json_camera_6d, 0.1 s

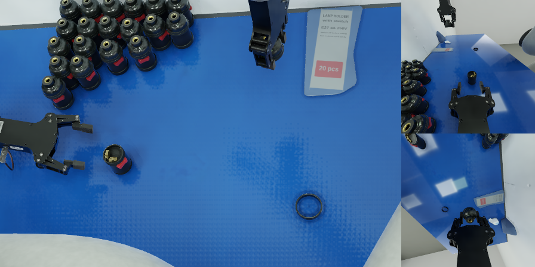R 100 -120 807, 20 43 88, 37 -87 34, 39. L -197 20 951, 98 16 6, -12 89 -43, 58. Camera 861, -19 -44 -88
{"right": {"position": [0.100, -0.120, 0.807], "rotation": [-0.910, -0.253, 0.330, 0.365, -0.865, 0.343], "gripper": 0.039}, "left": {"position": [-0.197, 0.020, 0.951], "rotation": [0.125, -0.416, -0.900, -0.122, 0.894, -0.431], "gripper": 0.058}}

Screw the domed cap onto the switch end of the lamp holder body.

{"right": {"position": [0.098, -0.120, 0.806], "rotation": [-0.911, -0.254, 0.326, 0.365, -0.864, 0.346], "gripper": 0.000}, "left": {"position": [-0.193, 0.026, 0.955], "rotation": [0.116, -0.398, -0.910, -0.163, 0.896, -0.412], "gripper": 0.058}}
